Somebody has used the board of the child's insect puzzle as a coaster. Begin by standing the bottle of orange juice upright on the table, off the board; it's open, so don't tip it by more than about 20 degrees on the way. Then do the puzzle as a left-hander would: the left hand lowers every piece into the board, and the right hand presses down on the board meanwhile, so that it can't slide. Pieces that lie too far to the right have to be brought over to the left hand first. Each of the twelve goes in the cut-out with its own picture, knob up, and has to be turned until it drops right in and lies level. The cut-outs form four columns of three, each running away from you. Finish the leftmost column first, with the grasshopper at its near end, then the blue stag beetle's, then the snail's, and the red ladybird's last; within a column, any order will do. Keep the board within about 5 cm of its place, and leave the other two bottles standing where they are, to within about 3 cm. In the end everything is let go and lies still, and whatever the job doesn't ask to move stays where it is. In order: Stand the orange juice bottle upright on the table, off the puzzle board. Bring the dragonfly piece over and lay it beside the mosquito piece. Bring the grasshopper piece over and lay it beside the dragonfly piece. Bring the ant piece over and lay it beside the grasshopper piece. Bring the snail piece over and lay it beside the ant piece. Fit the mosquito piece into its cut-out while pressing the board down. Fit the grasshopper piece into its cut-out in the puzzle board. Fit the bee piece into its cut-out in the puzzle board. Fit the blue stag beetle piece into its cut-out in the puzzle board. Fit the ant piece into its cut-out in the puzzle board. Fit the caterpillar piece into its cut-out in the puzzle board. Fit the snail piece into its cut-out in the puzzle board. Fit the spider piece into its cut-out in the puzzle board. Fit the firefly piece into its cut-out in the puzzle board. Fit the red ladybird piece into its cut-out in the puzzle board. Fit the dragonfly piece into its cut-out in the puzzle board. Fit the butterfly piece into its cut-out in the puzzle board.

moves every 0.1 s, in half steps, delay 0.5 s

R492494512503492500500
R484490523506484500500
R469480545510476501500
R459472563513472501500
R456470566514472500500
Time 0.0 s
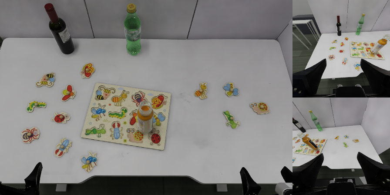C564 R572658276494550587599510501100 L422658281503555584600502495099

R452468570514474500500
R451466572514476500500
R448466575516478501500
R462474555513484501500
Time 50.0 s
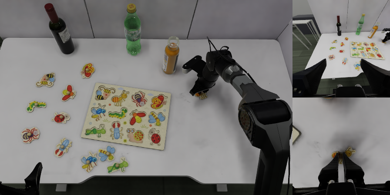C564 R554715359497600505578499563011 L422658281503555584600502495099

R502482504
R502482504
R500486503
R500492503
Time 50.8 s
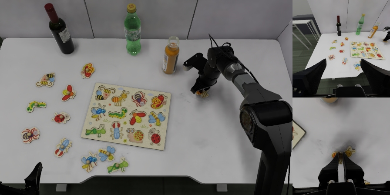C564 R554710359497600504578500563011 L422658281503555584600502495099

R499484499
R497470494
R478462474
R459464456501498501490
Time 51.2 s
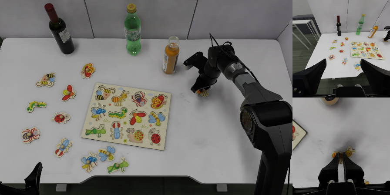C564 R554709360497600505578499563011 L422658281503555584600502495099

R449474446
R445490439497494500490
R442500436
R439504436500494500490
R438506435501494501490
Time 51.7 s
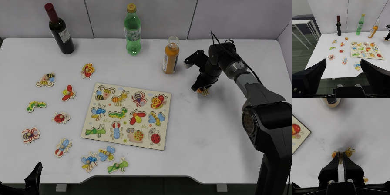C564 R553705358497600505578499563011 L422658281503555584600502495099

R436506437503492500490
R439506436503492500490
R439504436501492501490
R439504436501492501490
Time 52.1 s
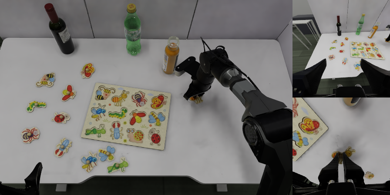C564 R544702348497600503576500565011 L422658281503555584600502495099

R439504436501492501490
R438506435501490501490
R438506435501490501490
R439506434501488501490
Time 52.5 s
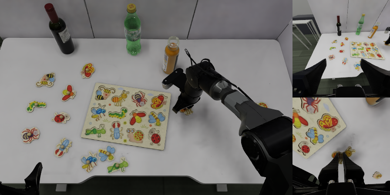C564 R534702337497600503573500568011 L422658281503555584600502495099

R439506434501488501490
R439506434501488501490
R439506434501488501490
R439504434501488501490
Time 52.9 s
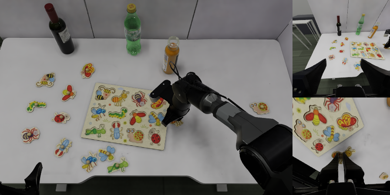C564 R524701326497600503569500572011 L422658281503555584600502495099

R439504434501488501490
R442506434501488501490
R442512434501488501490
R442516434501488501490
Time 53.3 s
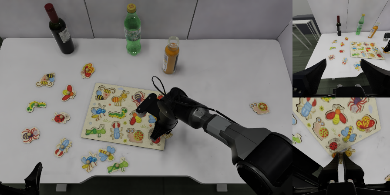C564 R514701315497600503564500577011 L422658281503555584600502495099

R445520436501488501490
R464520457500492500490
R472534471
R478542479500496500490
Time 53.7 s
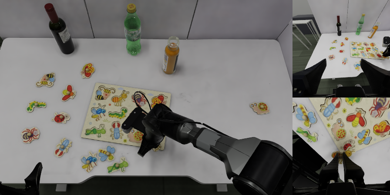C564 R504701304496600503558500582011 L421658281503555584600502495099

R480546481
R483542481
R488538483499496499490
R494530489
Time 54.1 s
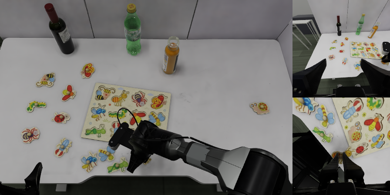C564 R496702295495600503552500585011 L421658281503555584600502495099

R498528493
R500530494
R500532494
R500534494
